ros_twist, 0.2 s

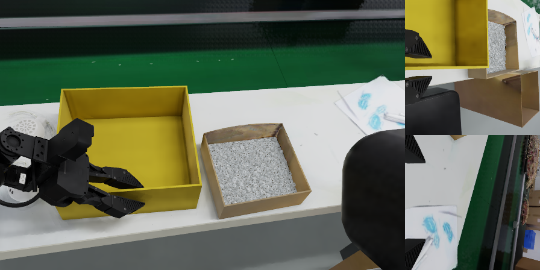R 379 -437 132, 76 33 -57, 40 -92 0, 108. L 328 187 75, -3 -74 -67, -100 4 -1, 29. Camera 34 185 712, 54 -20 -82, -18 -98 12

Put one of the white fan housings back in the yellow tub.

right_twist: {linear: {x: 0.000, y: 0.000, z: 0.000}, angular: {x: 0.00, y: 0.00, z: 0.00}}
right_gripper: {position: 0.108}
left_twist: {linear: {x: 0.000, y: 0.002, z: 0.114}, angular: {x: 0.00, y: 0.00, z: 0.00}}
left_gripper: {position: 0.030}
